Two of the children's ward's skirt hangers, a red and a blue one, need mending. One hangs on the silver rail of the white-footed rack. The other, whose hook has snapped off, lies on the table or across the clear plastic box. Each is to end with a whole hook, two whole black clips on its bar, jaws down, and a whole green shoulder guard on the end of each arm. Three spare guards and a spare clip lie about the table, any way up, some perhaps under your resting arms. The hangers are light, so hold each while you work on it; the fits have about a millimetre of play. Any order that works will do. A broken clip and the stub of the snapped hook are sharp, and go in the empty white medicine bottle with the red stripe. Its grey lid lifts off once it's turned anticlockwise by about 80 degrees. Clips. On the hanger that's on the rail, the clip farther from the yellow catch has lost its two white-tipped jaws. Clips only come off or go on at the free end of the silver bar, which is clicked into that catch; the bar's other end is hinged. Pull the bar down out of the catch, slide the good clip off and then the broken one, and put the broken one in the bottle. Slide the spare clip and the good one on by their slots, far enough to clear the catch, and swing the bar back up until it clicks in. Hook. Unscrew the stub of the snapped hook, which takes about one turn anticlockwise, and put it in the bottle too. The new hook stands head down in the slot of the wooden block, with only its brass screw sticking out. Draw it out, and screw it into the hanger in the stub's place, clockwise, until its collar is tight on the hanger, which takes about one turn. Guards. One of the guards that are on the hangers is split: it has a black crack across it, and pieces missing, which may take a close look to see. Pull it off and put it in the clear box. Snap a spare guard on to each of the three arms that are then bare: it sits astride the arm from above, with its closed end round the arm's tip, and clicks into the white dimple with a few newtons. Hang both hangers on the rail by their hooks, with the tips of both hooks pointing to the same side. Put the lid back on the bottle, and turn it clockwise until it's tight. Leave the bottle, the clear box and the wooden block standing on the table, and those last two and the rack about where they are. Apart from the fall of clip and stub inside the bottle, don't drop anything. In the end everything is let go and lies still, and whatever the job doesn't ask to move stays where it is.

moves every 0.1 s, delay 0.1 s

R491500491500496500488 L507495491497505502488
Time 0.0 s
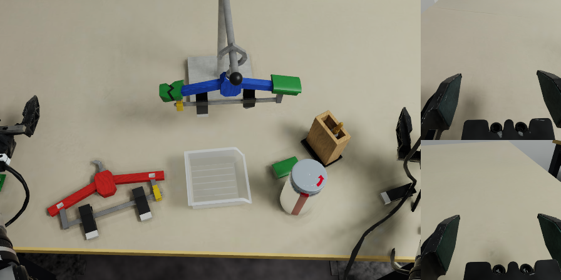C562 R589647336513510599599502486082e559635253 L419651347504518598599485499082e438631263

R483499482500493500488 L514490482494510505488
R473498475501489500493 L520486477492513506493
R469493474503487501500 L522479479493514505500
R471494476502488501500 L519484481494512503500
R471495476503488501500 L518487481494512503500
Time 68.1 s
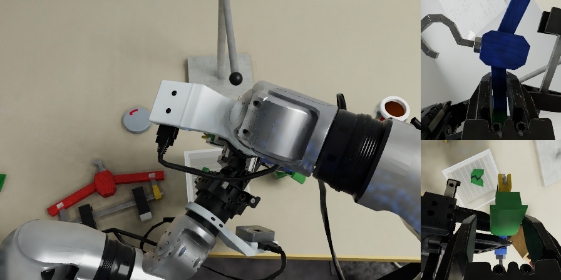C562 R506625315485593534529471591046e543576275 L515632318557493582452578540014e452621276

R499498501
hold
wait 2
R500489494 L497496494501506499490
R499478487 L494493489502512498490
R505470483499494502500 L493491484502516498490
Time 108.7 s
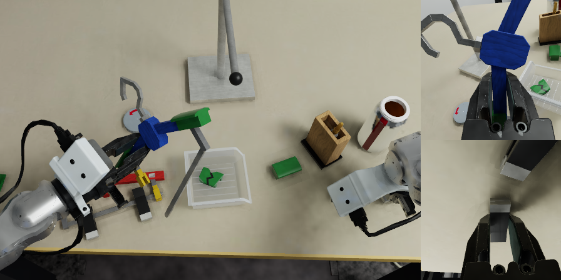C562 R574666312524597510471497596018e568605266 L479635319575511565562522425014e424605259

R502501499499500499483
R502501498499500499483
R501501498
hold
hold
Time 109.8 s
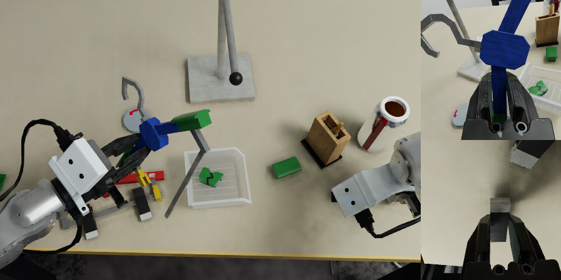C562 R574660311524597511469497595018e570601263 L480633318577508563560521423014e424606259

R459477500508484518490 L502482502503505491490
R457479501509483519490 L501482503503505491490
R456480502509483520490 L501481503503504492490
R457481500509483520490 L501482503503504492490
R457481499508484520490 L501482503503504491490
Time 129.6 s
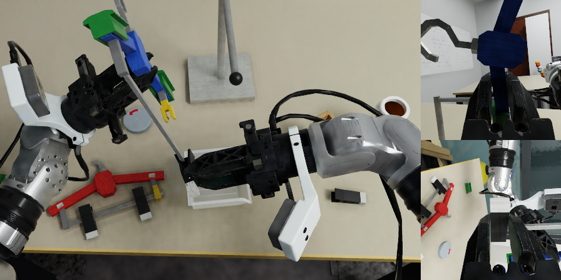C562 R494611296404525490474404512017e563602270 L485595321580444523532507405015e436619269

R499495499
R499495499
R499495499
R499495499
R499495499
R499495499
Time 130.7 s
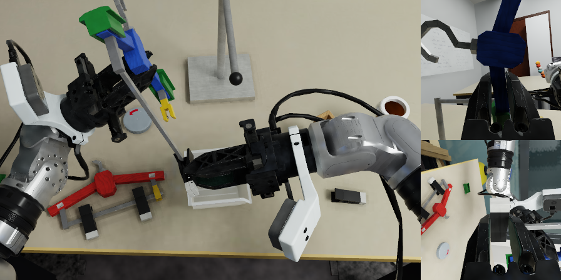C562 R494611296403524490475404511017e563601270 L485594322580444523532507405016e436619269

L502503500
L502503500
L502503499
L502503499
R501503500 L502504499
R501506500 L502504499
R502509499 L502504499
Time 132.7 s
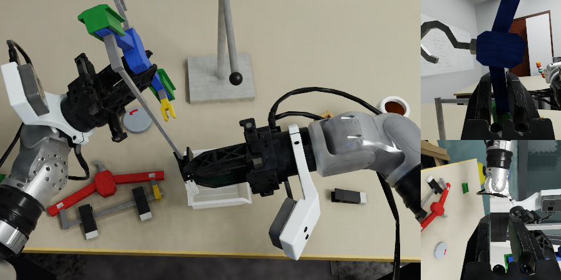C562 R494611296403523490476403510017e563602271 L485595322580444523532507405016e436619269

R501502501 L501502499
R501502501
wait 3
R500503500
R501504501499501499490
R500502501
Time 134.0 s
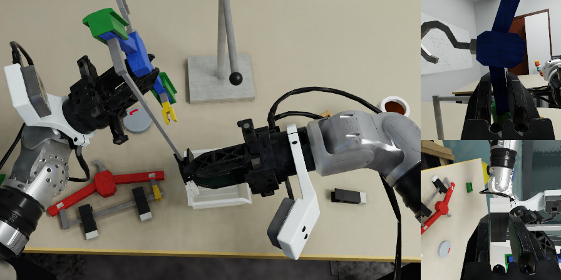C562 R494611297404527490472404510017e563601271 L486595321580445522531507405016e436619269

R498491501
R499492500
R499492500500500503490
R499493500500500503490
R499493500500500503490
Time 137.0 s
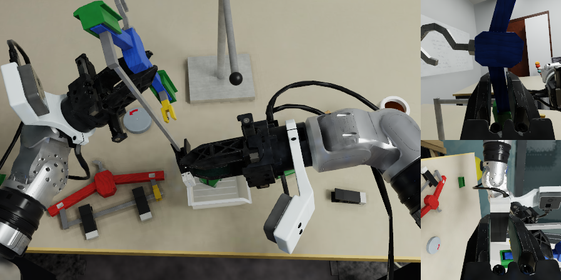C562 R493610299403522493477403504017e562603272 L485594321580444522531507405016e436621269

R503512499499500496490 L501503500
R503511500500500496490 L501502500
R502509501500501496490
R502508501500501497490
R502506500
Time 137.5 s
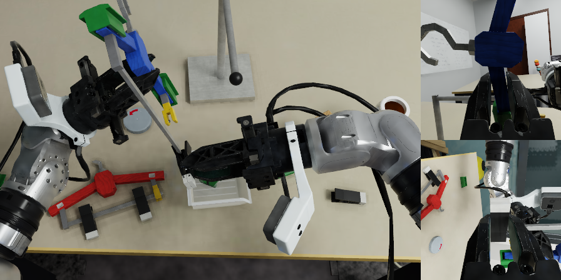C562 R493612299403524493476403504017e562603272 L486596321581445522531507405016e436621269

R502505500 L499498501
R501504500 L499497501
R501504500 L499497501
R501504500 L499497501
R501504500 L498497501
R501503500 L499497501
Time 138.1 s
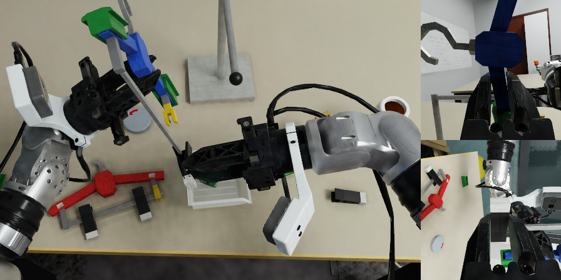C562 R494612299403524494475403505017e562603271 L486596321581445522531506405016e437621269

R501502500 L499497500
L499498500
L499498500
L499498500
hold
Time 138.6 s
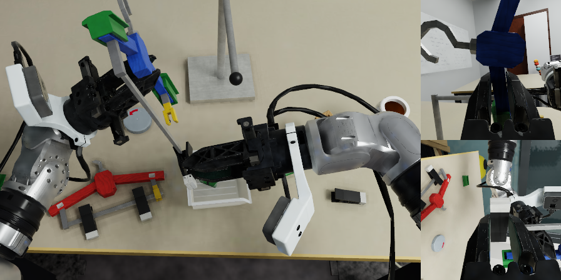C562 R494613299403525494475403505017e562604271 L486596321581445522531507405016e437621269

hold
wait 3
R497510503506499501490 L500497495507499501490
R495519505512499503490 L499494491515498503490
R492522507519499504490 L500492487521497504490
R491518506522499504490 L500492487522497505490
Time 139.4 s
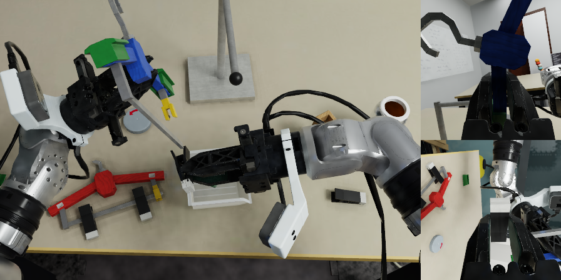C562 R492619300402521495479403492017e561609271 L485593318582444514532523408014e437620269

R491512505524498504490 L500492486522497505490
R492509503524497504490 L500492487521496505490
R498507507524498504490 L500493487521496505490
R503506509523499503490 L500493488520497505490
R504503508517499502490 L501496492514498503490
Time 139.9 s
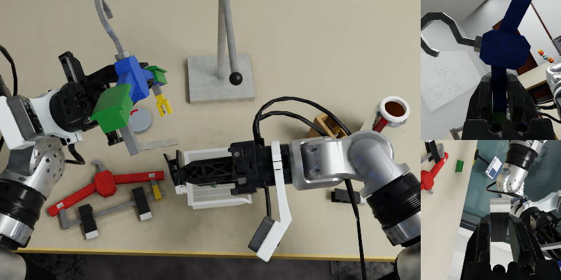C562 R491624301401517499485408464017e559615271 L485590313585447502533551421014e438619271

R501498503511499501490 L501498495510499503490
R500493499507499501490 L501499496507499502490
R500490498506499502490 L501498496507499502490
R500490498505499501490 L501499495507499502490
R500491498505499501490 L501499496508499502490
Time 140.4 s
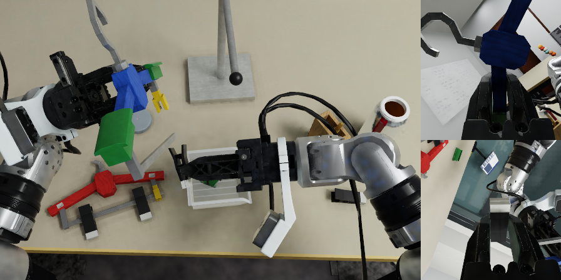C562 R492622302401515500487412454017e560615270 L485588311586449496533562429014e439618272

R500492498504499501490 L501500497506499502490
R499494498503499501490 L501500499503499502490
R499496499
R499497499
R499498500 L502502500
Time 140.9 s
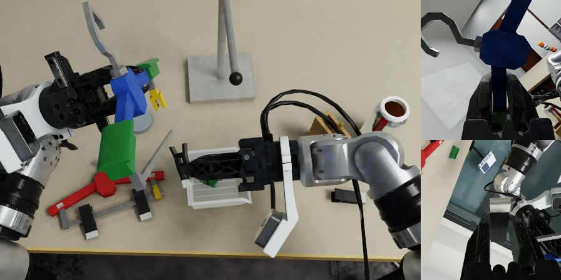C562 R493621301401514499488413452018e560615270 L485588310587451494533566433014e439618272

R499498500 L502502501
R499498500 L501501500
R499498499 L501501501
hold
hold
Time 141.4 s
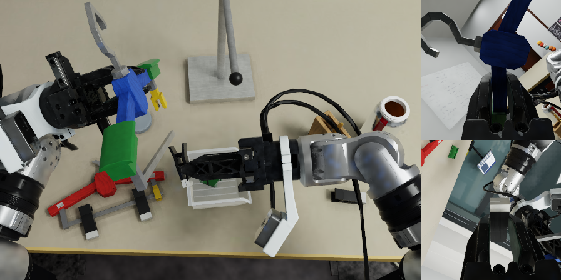C562 R492620301401514499488414451018e560615270 L485588310587451494533566433014e439618272

hold
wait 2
R500501507503499500490
R500502513506498500490
R501503518509497499490
R501506518509497498490
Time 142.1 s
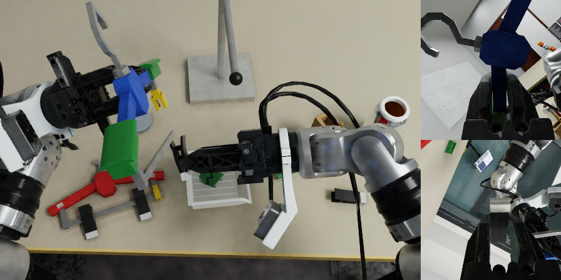C562 R492619305401513498490417445018e558613272 L485588310587451494533566433014e440618272

R501506513506498498490
R500502511508498498490
R500497511510497498490
R499494509510497499490
R499496505507498499490
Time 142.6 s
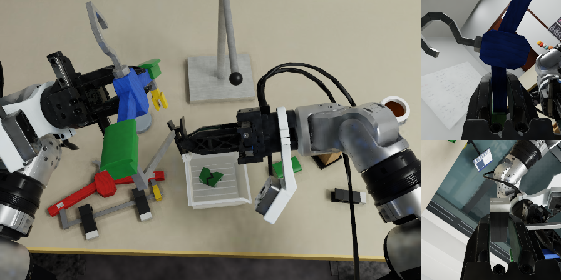C562 R492618310401515496492426433018e555610275 L485588310587451494533566433014e440618272

R499499501503499499490
hold
hold
hold
hold
hold
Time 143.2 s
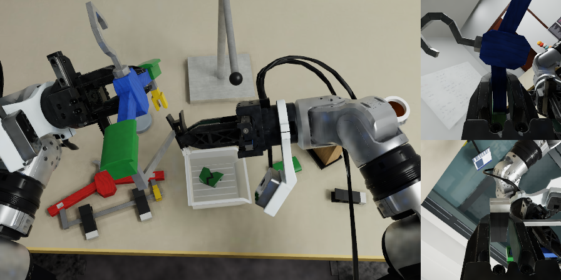C562 R492617310401516496492428431018e554609276 L485588310587451494533566433014e440618272

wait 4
R500498498
R500497497501500500490
R500495495
R500493495
R501495495
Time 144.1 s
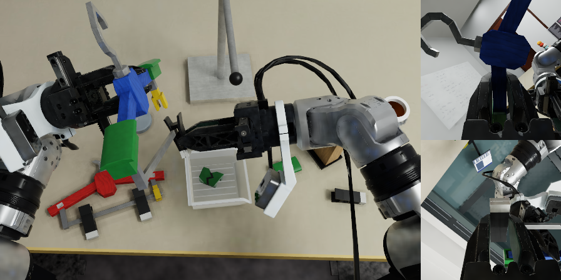C562 R492616309402517495491430430018e555608275 L485588310587451494533566433014e440618272

R500495495
R501495496
R501494496
R501495496
R500498497
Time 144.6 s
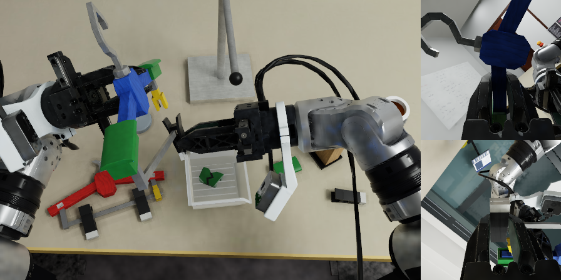C562 R491615308402517495491430429018e556608275 L485588310587451494532566433014e440618272

R501499498
hold
hold
hold
hold
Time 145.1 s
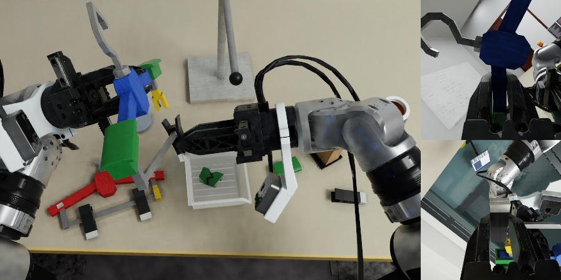C562 R491614307401516495492429430018e556608275 L485588310587451494532566433014e440618273

hold
hold
hold
R500496496498500501490
R499492491496500501490
R498484484496499502490
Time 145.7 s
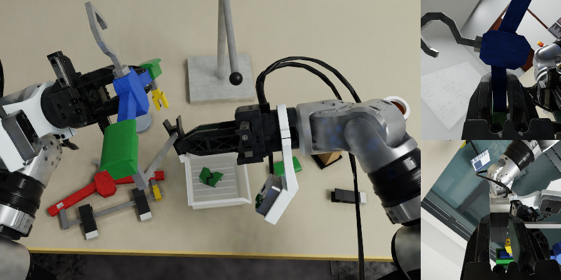C562 R492614306401516496491427432018e557608274 L485588310587451494533566433014e440618273

R496478480497499502490
R495474477
R494473476
R494473475
R495473475
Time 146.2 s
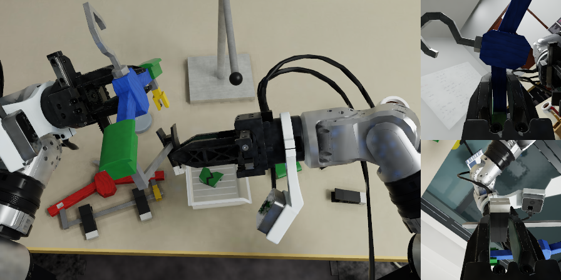C562 R491605298401516495491426433018e561607272 L485588310587451494532566433014e440617272

R495474477
R495474477500499501490
R495478480
R496482483499500500490
R497489490
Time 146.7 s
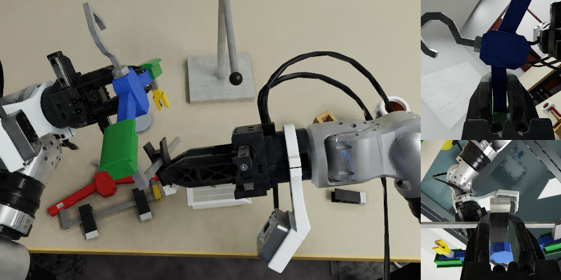C562 R489596289401516496491426433018e564603270 L485588310587451494532566433014e440617272

R498495495
R498499499
hold
hold
hold
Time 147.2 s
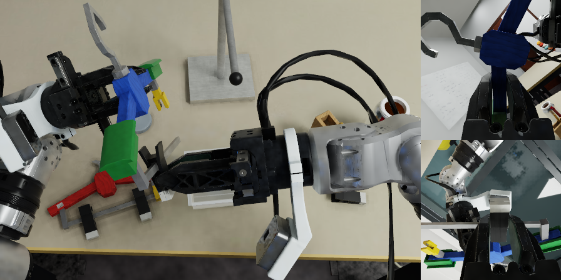C562 R489594288401516495491426433018e564602270 L485588310587451494532567433014e440617272

R499500500499500500521
R500500500499500500521
R500500500500500500517
hold
hold
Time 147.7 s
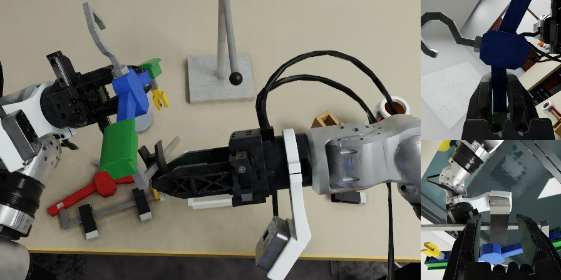C562 R489594287401516495491425434037e564602270 L485588311587451494533566433014e440617272

hold
hold
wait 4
R513498501
R526496501
R534503504494505499500
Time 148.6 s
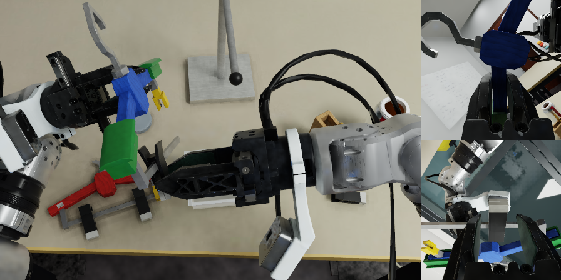C562 R492593287401516495492426433037e566601267 L485588311587451494533566433014e440617272

R534511506487510498500
R529515505482512498500
R524516504481512497500
R521518505481513497500
R521519506481514497500
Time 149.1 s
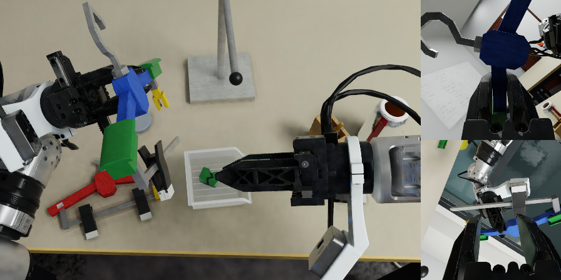C562 R505599291403522509476415453037e573599258 L485588311587451494533566433014e440617272

R521520506480514497500
R521519506480514498500
R522520506480514498500
R522520507480514498500
R522520507480514497500
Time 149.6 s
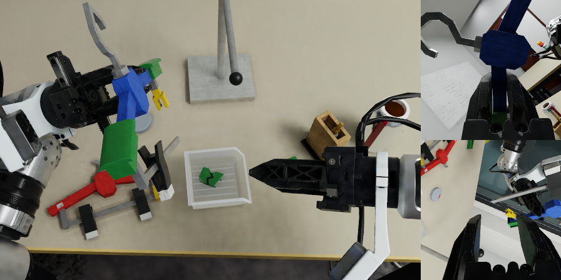C562 R514607293408532521464408482037e577596250 L485588310587451494533566433014e440617272

R523520507480515497500
R525521508480516497500
R524522507480516498500
R524521508480516498500
R525521507480516497500
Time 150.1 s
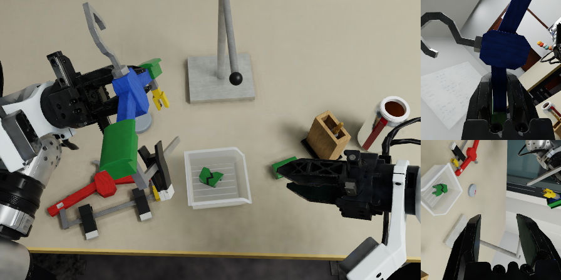C562 R523615296415544530459410515037e578594246 L485588310587451494533566433014e440617272

R526521508480516497500
R526522507480516497500
R526522507480516497500
R526522506480517497500
R527522507480517497500
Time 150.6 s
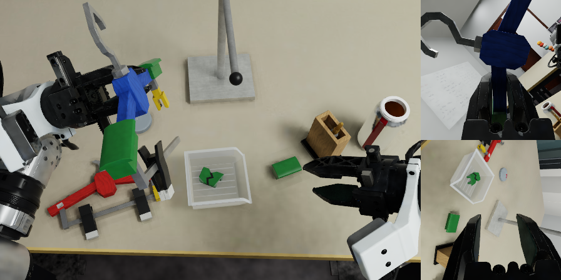C562 R533624300427559534461423550037e578594246 L485588310587451494533566433014e440617272

R527521506480517497500
R526521506480516497500
R525521506481516497500
R525521506481516497500
R526521506481516497500
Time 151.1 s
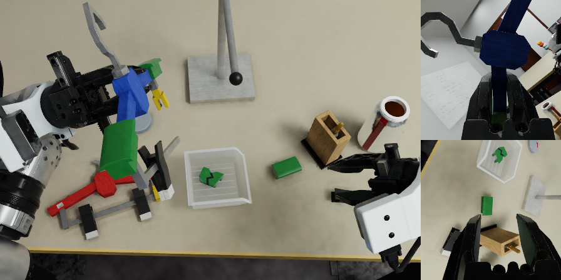C562 R543633304438572530471442576037e577596248 L485588310587451494533566433014e440617272

R526520506481516497500
R527520506481517496500
R527520505481517496500
R527520504481517497500
R527520504481516497500
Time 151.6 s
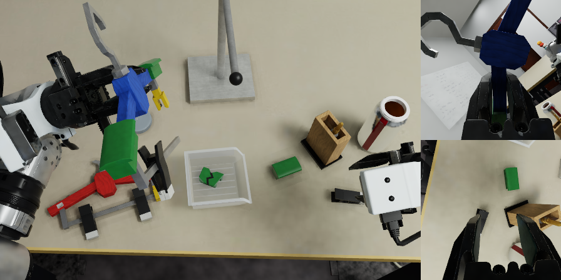C562 R553642307448583522486467593037e575599253 L485588310587451494533566433014e440617272

R527520504481516496500
R525520504481516496500
R524519502483515496500
R522516501487512497500
R516515499491508497500
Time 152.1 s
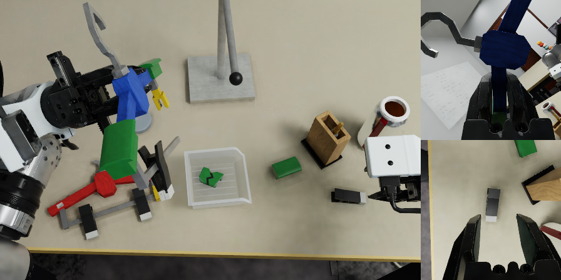C562 R560649310454588512503488599037e572603260 L485588310587451494533566433014e440617272

R511514499494505497500
R508512499495503497500
R506511498496503498500
R506510498497503498500
R506509498497502498500
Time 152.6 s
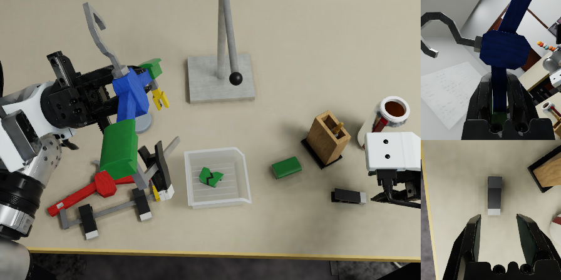C562 R562654311456589509507493600037e570606263 L485588310587451494533566433014e440617272

R506511498496502498500
R506510497496502498500
R506506497497502498500
R505503496
R504503496
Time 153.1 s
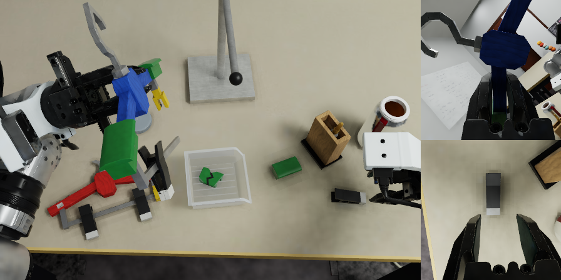C562 R562656311457590508510495599037e568607265 L485588310587451494533566433014e440617272

R503502496
R504502496
R503502497
R503501498
R502501499
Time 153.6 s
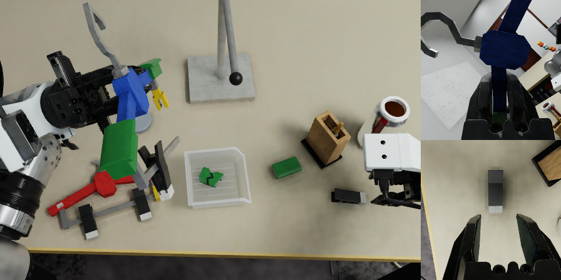C562 R563657311458590507510497599037e568607265 L485588310587451494533566433014e440617272

hold
hold
hold
R497507500
R494513499
R494512500500500501500
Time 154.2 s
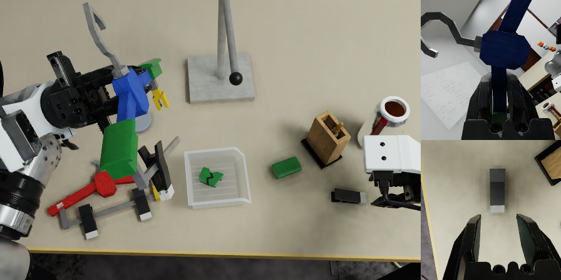C562 R563659310458591507510498599037e568608265 L485588310587451494533566433014e440617272

R494510501
R493509502
R495509502
R496508502
R496508502
